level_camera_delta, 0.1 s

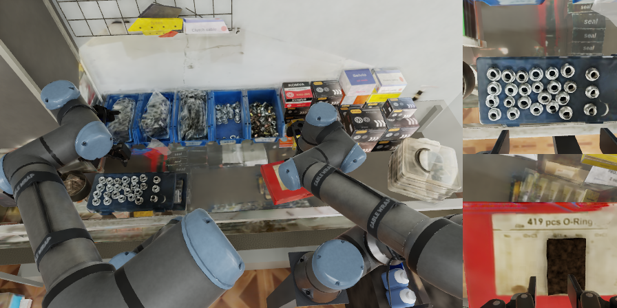R 241 872 490, 0 100 -1, 97 0 26, 35. L -382 746 442, 0 100 0, 100 0 3, 87. Camera 964, -1 84 54, 100 1 0

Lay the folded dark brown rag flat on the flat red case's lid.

R501438477500500500542 L500500500500500500501
